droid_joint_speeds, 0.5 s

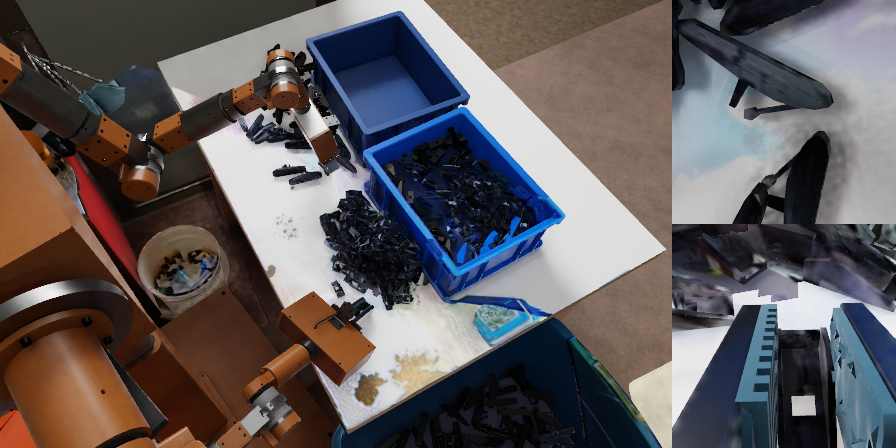R joints 75 -95 -96 -104 0 26 -7, 400 -189 17, 89 12 -45, 13 -99 0, 13. L joints -117 -111 119 -86 9 105 -19, 555 131 72, 25 -5 -97, -22 -98 0, 88. Camera 113 -465 988, 32 40 -86, 78 -63 0

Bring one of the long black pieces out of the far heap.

[0.00, -0.01, 0.00, -0.08, 0.00, 0.07, -0.01, 0.93, 0.00, 0.00, 0.00, 0.00, 0.00, 0.00, 0.00, 0.00]
